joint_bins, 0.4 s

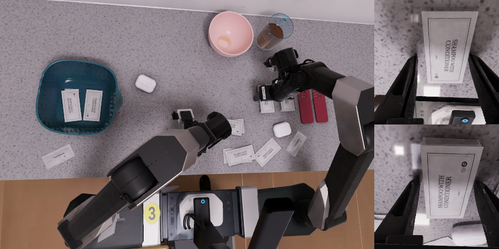R joints 16 125 -81 38 -1 12, 358 -230 17, 0 0 -100, 6 -100 0, 59. L joints -55 123 -71 34 6 -59, 198 56 17, -1 1 -100, 8 -100 -1, 58. Camera 152 197 857, 14 -18 -97, -2 -98 18

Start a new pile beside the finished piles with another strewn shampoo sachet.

136 119 121 145 127 110 161 144 103 129 150 126 143 159
